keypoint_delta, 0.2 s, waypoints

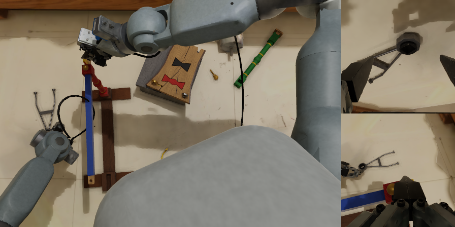R -262 839 357, -70 71 7, 11 0 99, 0. L -462 1137 166, -40 88 26, -57 -2 -82, 82. Camera 1203, 0 98 22, 100 0 0

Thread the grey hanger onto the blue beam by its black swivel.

R500500500 L486521503510499515488499484
